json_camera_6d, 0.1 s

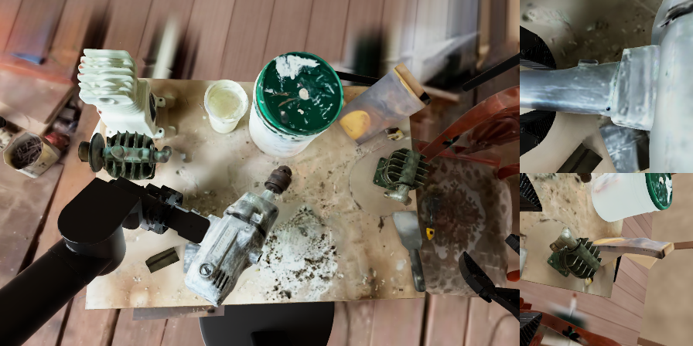R 445 138 667, -32 -66 68, 94 -27 19, 105. L -216 96 800, -1 21 98, -42 89 -19, 48. Camera 859, 12 -17 -98
{"right": {"position": [0.445, 0.138, 0.667], "rotation": [-0.062, -0.701, -0.710, 0.944, -0.272, 0.186], "gripper": 0.105}, "left": {"position": [-0.216, 0.096, 0.800], "rotation": [0.906, 0.415, -0.079, -0.423, 0.885, -0.193], "gripper": 0.048}}

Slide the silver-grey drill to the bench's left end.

{"right": {"position": [0.445, 0.138, 0.667], "rotation": [-0.062, -0.701, -0.710, 0.944, -0.272, 0.186], "gripper": 0.105}, "left": {"position": [-0.242, 0.090, 0.796], "rotation": [0.920, 0.388, -0.053, -0.391, 0.900, -0.191], "gripper": 0.007}}
